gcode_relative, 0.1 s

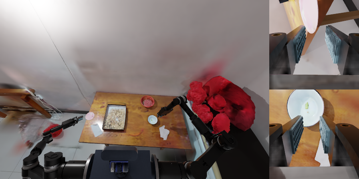R 495 -339 173, 10 20 -97, 25 -95 -18, 24. L 534 567 22, 66 -62 -41, -22 37 -90, 30. Camera -46 -56 1266, 64 -1 -77, 1 -100 2

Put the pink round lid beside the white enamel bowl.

T1 G91 G1 X0.0 Y0.0 Z0.0 A0.0 B0.0 C0.0 S25.6
T2 G91 G1 X2.1 Y-4.7 Z-4.0 A0.0 B0.0 C0.0 S30.4
